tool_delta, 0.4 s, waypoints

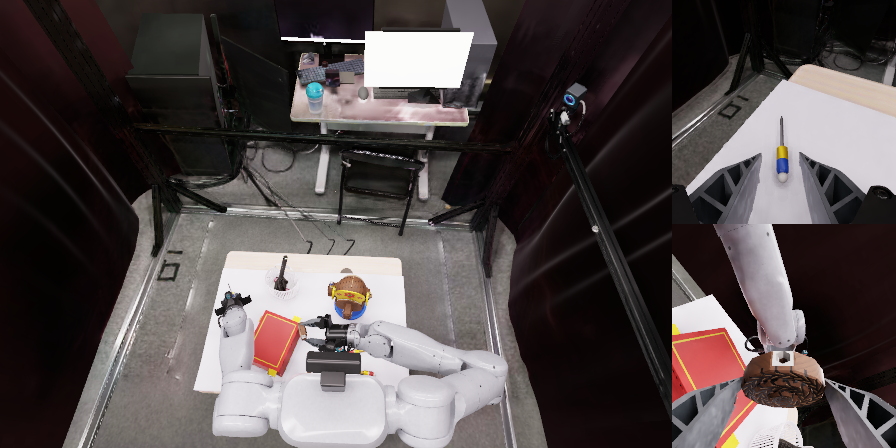R -111 1221 366, -96 23 17, -9 -82 57, 58. L -438 1442 577, -36 61 71, 90 2 44, 28. Camera 1518, -1 84 54, 100 1 0

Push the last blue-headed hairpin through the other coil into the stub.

R452540367518482528459 L498499508500499497499
